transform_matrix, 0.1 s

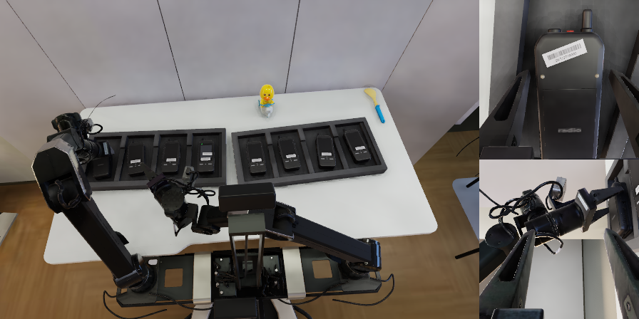R 251 273 148, 79 61 1, 0 1 -100, 59. L 387 476 40, 42 7 -91, 16 -99 0, 70. Camera -161 11 890, 50 -1 -86, -5 -100 -2
right matrix: 0.615 -0.001 0.789 0.251 -0.788 0.012 0.615 0.273 -0.010 -1.000 0.007 0.148; gripper: 0.059
left matrix: 0.895 0.158 0.416 0.387 0.143 -0.987 0.068 0.476 0.422 -0.001 -0.907 0.040; gripper: 0.070

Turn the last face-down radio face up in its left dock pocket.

right matrix: 0.615 -0.001 0.789 0.251 -0.789 0.012 0.615 0.273 -0.010 -1.000 0.007 0.147; gripper: 0.060
left matrix: 0.897 0.164 0.409 0.390 0.149 -0.986 0.070 0.475 0.415 -0.002 -0.910 0.031; gripper: 0.030
